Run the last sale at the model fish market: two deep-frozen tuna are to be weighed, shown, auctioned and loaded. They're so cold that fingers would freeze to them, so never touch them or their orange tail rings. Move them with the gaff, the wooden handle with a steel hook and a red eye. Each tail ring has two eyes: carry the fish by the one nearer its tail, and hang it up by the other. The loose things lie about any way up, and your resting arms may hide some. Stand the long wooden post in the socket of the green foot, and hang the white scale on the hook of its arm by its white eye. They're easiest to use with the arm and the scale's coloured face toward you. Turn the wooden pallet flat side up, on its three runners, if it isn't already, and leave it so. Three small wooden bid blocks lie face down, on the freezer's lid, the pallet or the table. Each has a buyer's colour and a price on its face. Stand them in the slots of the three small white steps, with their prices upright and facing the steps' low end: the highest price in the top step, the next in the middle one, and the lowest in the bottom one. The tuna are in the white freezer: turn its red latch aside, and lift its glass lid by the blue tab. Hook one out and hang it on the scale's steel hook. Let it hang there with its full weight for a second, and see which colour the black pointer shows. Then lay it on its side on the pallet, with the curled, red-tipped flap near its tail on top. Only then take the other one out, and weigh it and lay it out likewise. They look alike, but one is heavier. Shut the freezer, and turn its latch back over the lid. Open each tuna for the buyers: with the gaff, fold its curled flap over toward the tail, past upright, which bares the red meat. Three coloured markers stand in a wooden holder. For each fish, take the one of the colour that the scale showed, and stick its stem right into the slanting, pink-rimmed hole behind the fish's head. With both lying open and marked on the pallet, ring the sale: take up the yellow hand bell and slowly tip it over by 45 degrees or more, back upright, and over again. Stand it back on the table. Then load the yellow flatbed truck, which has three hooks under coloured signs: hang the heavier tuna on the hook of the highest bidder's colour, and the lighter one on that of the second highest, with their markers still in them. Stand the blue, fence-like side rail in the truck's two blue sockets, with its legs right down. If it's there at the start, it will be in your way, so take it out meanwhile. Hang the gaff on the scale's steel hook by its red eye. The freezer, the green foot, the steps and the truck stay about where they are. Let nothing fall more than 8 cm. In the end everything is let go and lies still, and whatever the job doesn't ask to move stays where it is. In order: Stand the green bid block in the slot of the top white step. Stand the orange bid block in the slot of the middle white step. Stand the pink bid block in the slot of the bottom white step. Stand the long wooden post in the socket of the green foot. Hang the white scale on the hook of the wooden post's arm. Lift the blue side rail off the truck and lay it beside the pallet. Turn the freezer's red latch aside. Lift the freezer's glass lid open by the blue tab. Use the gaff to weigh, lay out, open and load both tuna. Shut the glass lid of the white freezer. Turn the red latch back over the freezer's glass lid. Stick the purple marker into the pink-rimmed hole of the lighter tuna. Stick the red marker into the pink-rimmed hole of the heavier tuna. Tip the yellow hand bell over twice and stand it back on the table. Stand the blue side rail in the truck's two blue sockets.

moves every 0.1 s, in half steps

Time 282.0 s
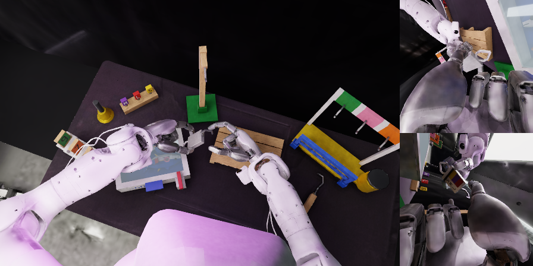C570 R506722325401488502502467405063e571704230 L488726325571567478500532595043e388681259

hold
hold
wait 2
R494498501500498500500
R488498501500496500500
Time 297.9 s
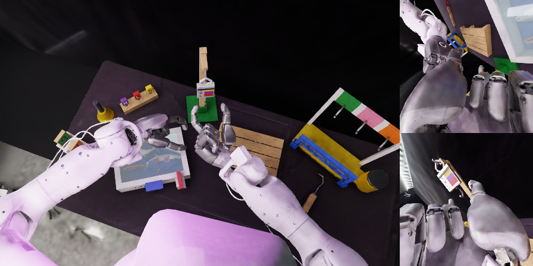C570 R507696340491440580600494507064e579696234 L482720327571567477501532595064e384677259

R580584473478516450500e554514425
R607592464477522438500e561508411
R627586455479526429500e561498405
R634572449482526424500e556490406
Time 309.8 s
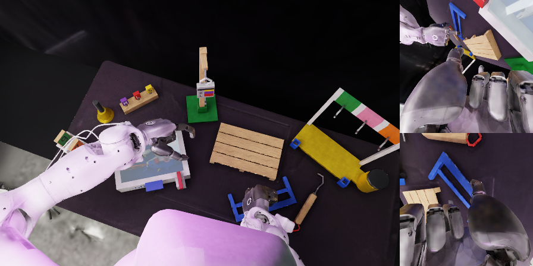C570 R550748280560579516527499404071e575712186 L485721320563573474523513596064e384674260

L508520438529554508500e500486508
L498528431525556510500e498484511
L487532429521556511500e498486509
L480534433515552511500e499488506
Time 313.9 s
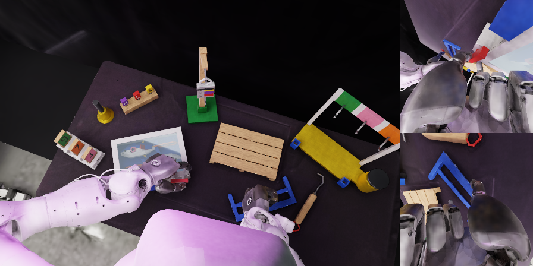C570 R550748280560579516527499404071e575712186 L484741299548587490523499597023e381671257

L499500502500484500500
L499500502500490500500
hold
L500488500
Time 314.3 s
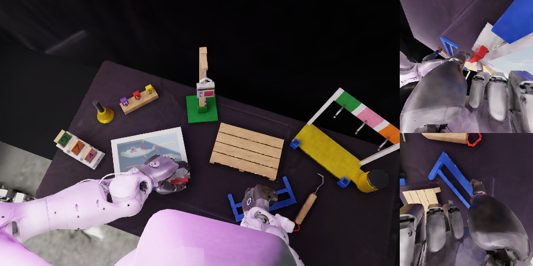C570 R550748280560579516527499404071e575712186 L484741299549587493517499599023e380672256

L500476500
L500476500
L500476500498500500529
L500474500498500500529
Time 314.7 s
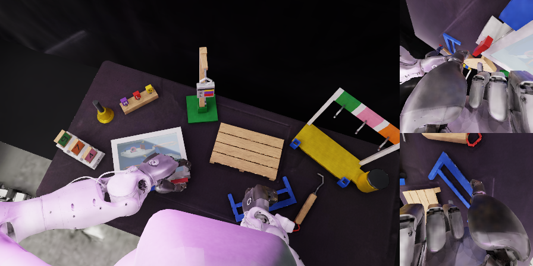C570 R550748280560579516527499404071e575712186 L484735299549587492517499599035e379669256

L499474502500500500513
L498482500
L500494500
hold
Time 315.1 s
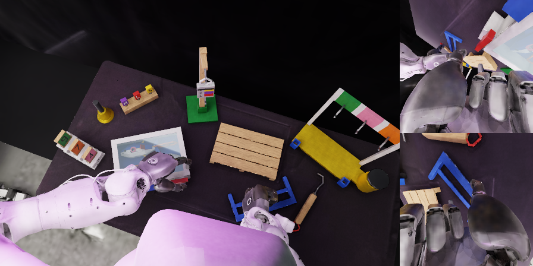C570 R550748280560579516527499404071e575712186 L484732299549587492517499599048e378667256

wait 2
L500498502502502500500e500500498
L501496506507504494500e498504492
L502496508512506489500e496510484
L500494510517510484500e495512479
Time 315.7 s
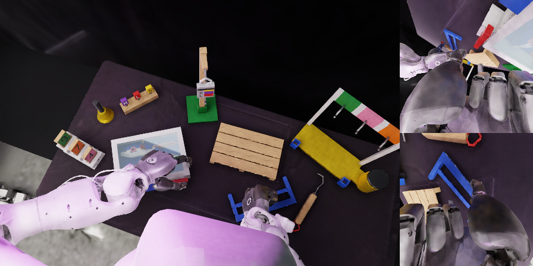C570 R550748280560579516527499404071e575712186 L484731301552585496519493598048e378668255

L494494508522514482500e491514471
L484496504527518483500e490514465
L474502496528520487500e489512462
L464508486529522491500e488508458
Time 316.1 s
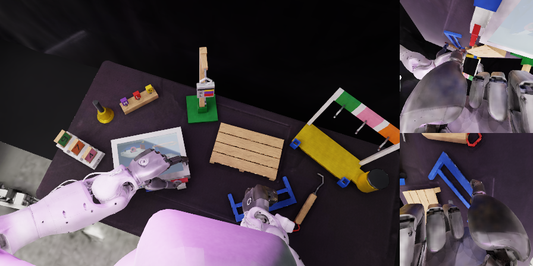C570 R550748280560579516527499404071e575712186 L481730302563578504530471591048e376671247

L453516474530526495500e487504456
L446524466529528501500e488500458
L443530460526528506500e488496460
L443530458522526507500e489494464
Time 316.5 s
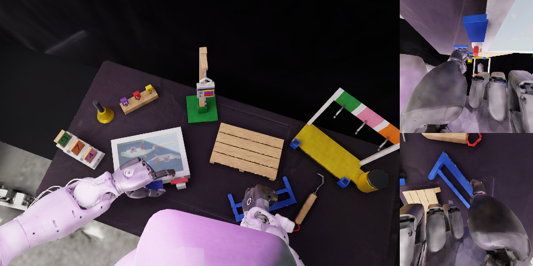C570 R550748280560579516527499404071e575712186 L469735295564576508547453574048e374671238

L447528459518522508500e491492471
L459524467512518507500e493492479
L474516479507510504500e497496488
L490506492e499498494
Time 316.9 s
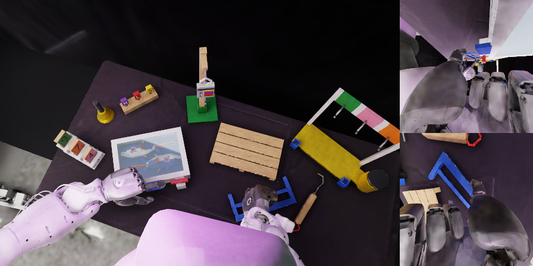C570 R550748280560579516527499404071e575712186 L460740289562578508558448563048e372670234

hold
hold
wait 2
L499502502501498498500e502508491
L492506508506488492500e508528463
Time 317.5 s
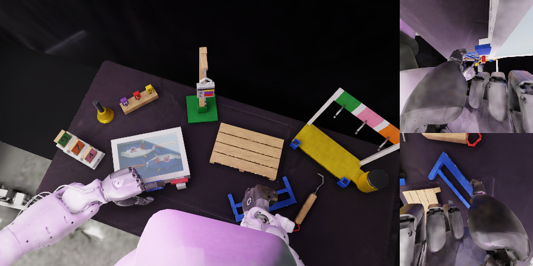C570 R550748280560579516527499404071e575712186 L460740289562578509557447563048e372670233

L478512511512476489500e516546430
L459520510512468489500e522548410
L448524504508468492500e525536414
L458518498505478497500e519520442
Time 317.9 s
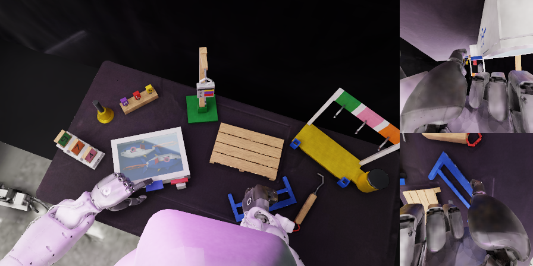C570 R550748280560579516527499404071e575712186 L451744291563572530538438568048e377680215

L483508496502492500500e507506476
hold
hold
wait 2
L507502511
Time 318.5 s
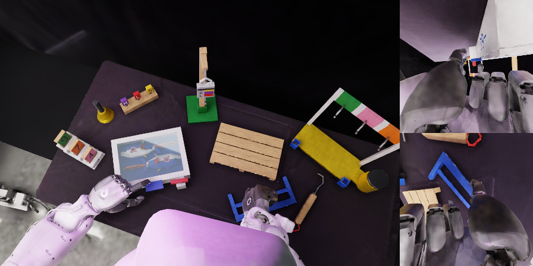C570 R550748280560579516527499404071e575712186 L450745291563571531537438569048e377680213

L515504519
L517504521e497504532
L515504519e494496534
L513502520
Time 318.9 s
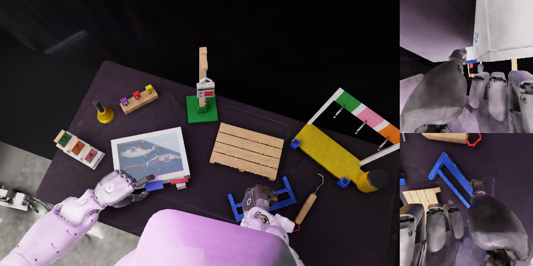C570 R550748280560579516527499404071e575712186 L454746295563571531537438569048e378682219

L515504521
L517506521
L511502512e497498523
L503488503501500498500e487482522
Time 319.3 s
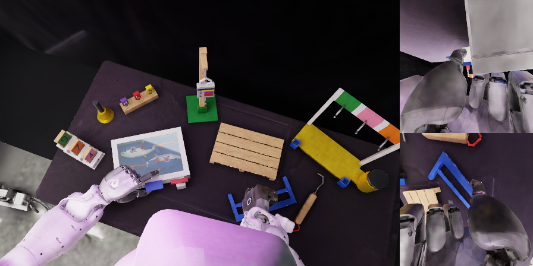C570 R550748280560579516527499404071e575712186 L456747298563571531537438569048e379684222

L499476502501500496500
L498474500501500494500
L498480500
L498480500501500496500
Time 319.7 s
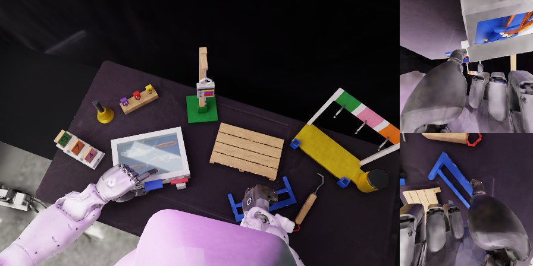C570 R550748280560579516527499404071e575712186 L456741298565569532534436568048e376680223

L498474500501498494500
L498474500501498494500
L498480500501500494500
L499480502502500493500
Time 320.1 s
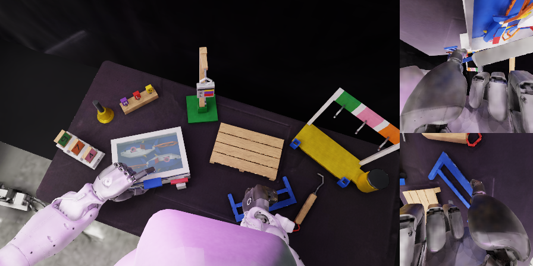C570 R550748280560579516527499404071e575712186 L456736298568565533530434568048e375678223

L499474504502498493500
L497472505501498494500
L497478503501498494500
L497478505502498493500
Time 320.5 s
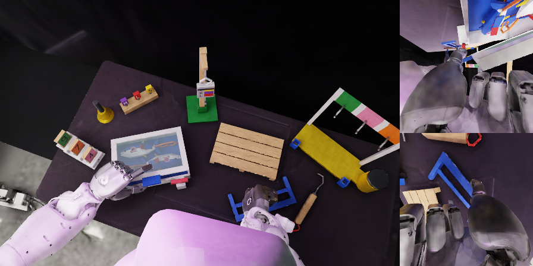C570 R550748280560579516527499404071e575712186 L455731299571561535526432568048e374676222

L498474507502498493500e502502489
L498474507501498494500e501502487
L497480505501498494500
L498478507501498494500
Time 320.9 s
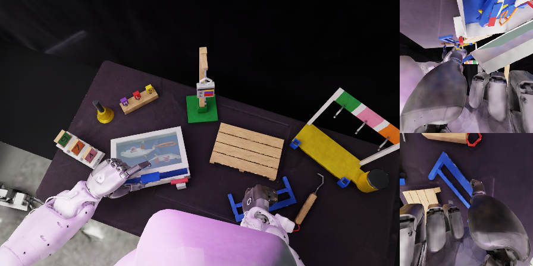C570 R550748280560579516527499404071e575712186 L454726301573558536522430568048e374676221

L496474509501496494500
L496474509502496493500
L498480509501496494500e503506489
L497480511501496494500e505508488
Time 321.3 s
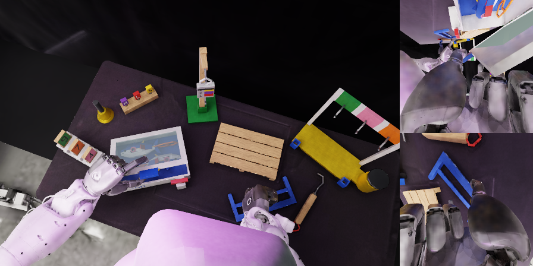C570 R550748280560579516527499404071e575712186 L454721303575554539517428568048e374675220

L495476512501496494500
L495476512501496494500
L497480511501496494500
L497480513503496495500
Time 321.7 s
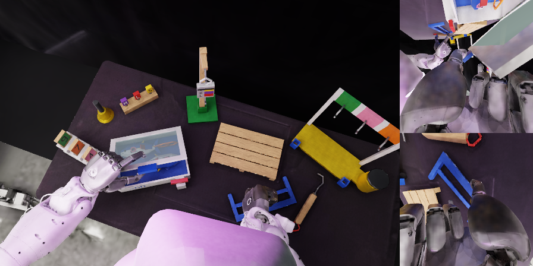C570 R550748280560579516527499404071e575712186 L453716305576550541511427568048e374675219

L495478514502496493500e506510490
L494476516501494494500e507512488
L495482514501496496500
L495482514501496494500
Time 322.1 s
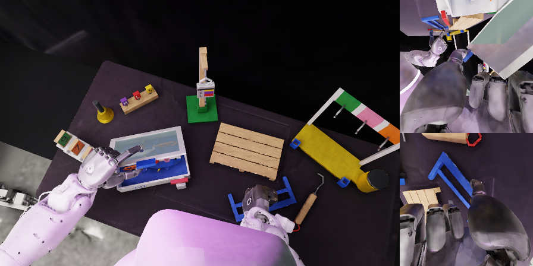C570 R550748280560579516527499404071e575712186 L452712308577547544506426567048e375677218

L496480517501494494500
L494480518501494496500
L495484514501496496500
L495484515501494496500e507512494
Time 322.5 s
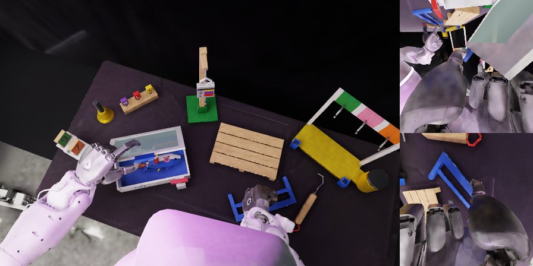C570 R550748280560579516527499404071e575712186 L451708312577544547501426567048e375677218

L494482520501494494500e509516494
L493482520501494494500
L495486514501494496500
L495486515499494496500
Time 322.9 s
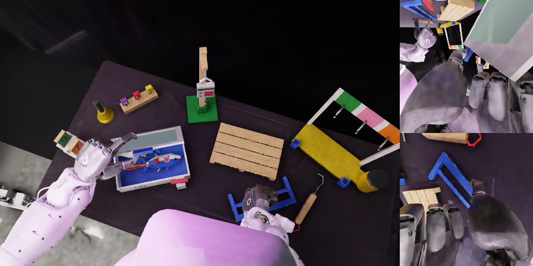C570 R550748280560579516527499404071e575712186 L450705315576541550496426567048e376680217

L494484520501494496500
L493482522501492496500
L493486520501492496500
L494488520501494496500e510518500
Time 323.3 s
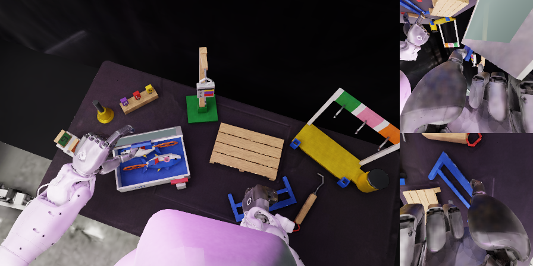C570 R550748280560579516527499404071e575712186 L448702319575538555490425566048e377681218

L493486522499492496500e512520499
L492486525500492498500
L493486524501492498500
L493488524501492496500
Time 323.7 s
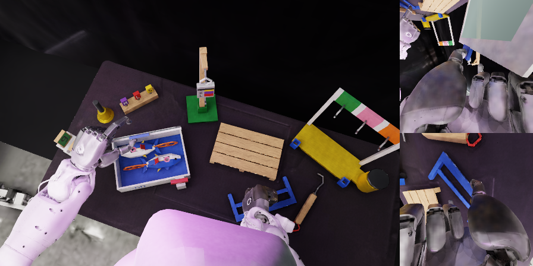C570 R550748280560579516527499404071e575712186 L447699325572536559484426565048e379684219

L493490524501492496500
L492490525500492498500
L493490524500492498500
L494492526501492498500e514522505
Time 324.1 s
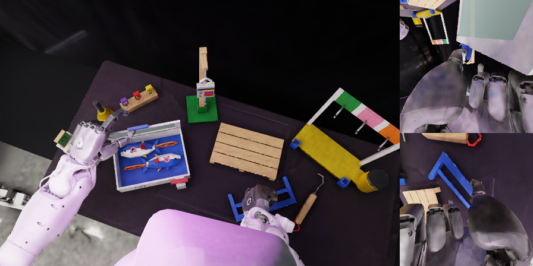C570 R550748280560579516527499404071e575712186 L446697330569534564479426564048e380686221

L492494527500492498500e515522505
L492494525500492498500
L493494524500492500500
L494496526500490500500
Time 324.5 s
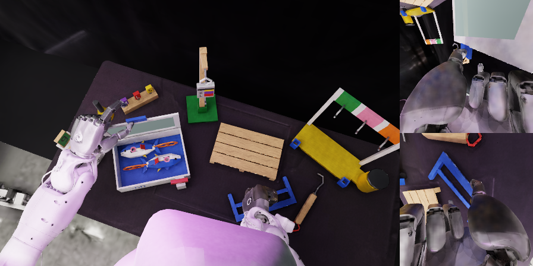C570 R550748280560579516527499404071e575712186 L444696336565534568474426562048e382689223

L492496527500490498500
L492496527500492498500
L494498526500492500500
L493498524500492500500
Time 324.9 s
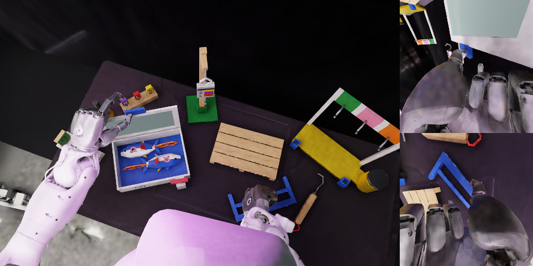C570 R550748280560579516527499404071e575712186 L443695341561534572470426560048e384691226

L493500524500492500500
L493500524500492500500
L495500522500492500500
L497500513
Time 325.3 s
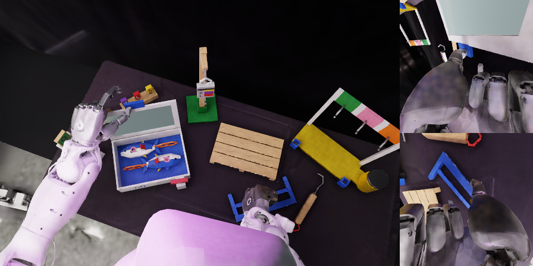C570 R550748280560579516527499404071e575712186 L441695346557534575466426558048e385693228

L492492500
L485484495
L483482496
L485484495
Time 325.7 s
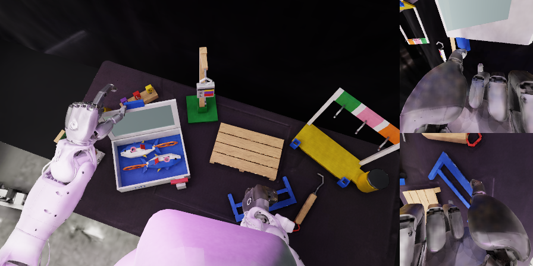C570 R550748280560579516527499404071e575712186 L438692345556533575466426558048e384691227

L485484495
L483482496
L486486495
L493492496
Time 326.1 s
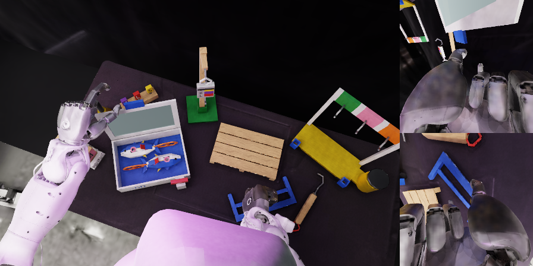C570 R550748280560579516527499404071e575712186 L435688344556534575466426558048e382689226

L494494499
L496498501
hold
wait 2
L488498511498502500500e489484513
